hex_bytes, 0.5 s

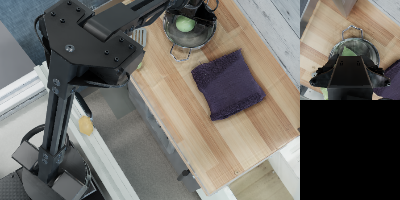R 66 740 333, 0 100 0, 91 0 -41, 45. Camera 770, 0 97 24, 100 0 0

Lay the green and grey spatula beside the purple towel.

73979268880181A753482
